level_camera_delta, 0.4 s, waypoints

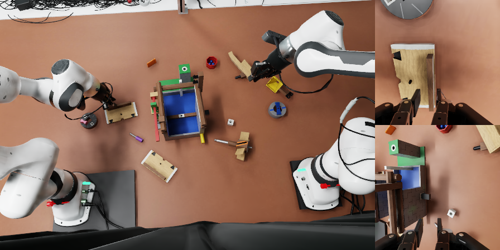R 253 897 534, -50 86 -7, 86 50 12, 25. L -365 1098 529, 26 96 7, -28 1 96, 29. Camera 1171, -1 94 35, 100 1 0

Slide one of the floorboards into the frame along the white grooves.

R500500500500500500499 L507527501500500501499
